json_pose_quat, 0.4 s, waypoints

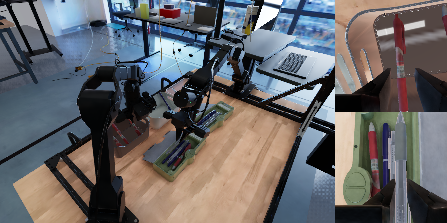R 11 116 86, 0 49 -87, 100 0 0, 10. L 224 156 95, 8 -1 -100, 18 98 1, 22. Camera -258 517 629, 49 -59 -64, -77 -63 0
{"right": {"position": [0.011, 0.116, 0.086], "rotation": [0.178, -0.684, -0.685, -0.177], "gripper": 0.010}, "left": {"position": [0.224, 0.156, 0.095], "rotation": [0.041, 0.093, 0.995, -0.001], "gripper": 0.022}}

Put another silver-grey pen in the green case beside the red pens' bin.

{"right": {"position": [0.011, 0.117, 0.064], "rotation": [0.177, -0.683, -0.686, -0.177], "gripper": 0.022}, "left": {"position": [0.239, 0.153, 0.068], "rotation": [0.043, 0.071, 0.997, -0.002], "gripper": 0.023}}
